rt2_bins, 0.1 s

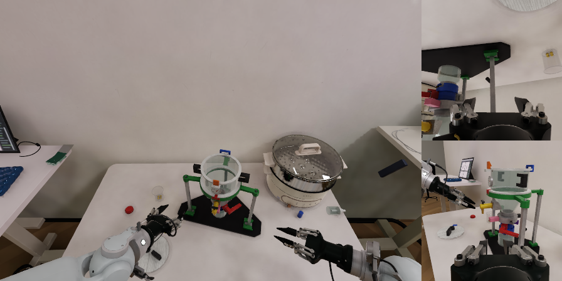R 394 -214 200, 48 84 -26, 87 -50 0, 28. L 494 135 165, 80 -32 -51, 38 93 1, 70. Camera 100 -9 833, 76 2 -65, 2 -100 -1

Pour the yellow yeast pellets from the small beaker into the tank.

0 128 128 128 128 128 128 172 131 131 125 127 129 124 53
